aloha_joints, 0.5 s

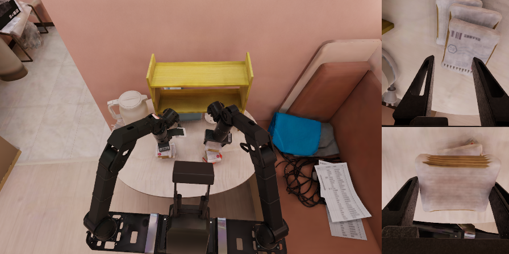R joints 30 121 -104 59 6 31, 346 -112 112, 6 20 -98, -3 -98 -20, 73. L joints -34 119 -94 49 8 42, 349 117 105, 26 2 -97, -93 -25 -26, 42. Camera -182 -47 1010, 57 4 -82, 4 -100 -2
[-0.594, 2.079, -1.641, 0.858, 0.146, 0.726, 0.42, 0.519, 2.121, -1.811, 1.030, 0.111, 0.546, 0.74]

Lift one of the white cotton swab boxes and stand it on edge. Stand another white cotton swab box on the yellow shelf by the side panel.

[-0.550, 2.184, -1.783, 1.056, 0.048, 0.921, 0.86, 0.518, 2.120, -1.811, 1.030, 0.111, 0.546, 0.32]
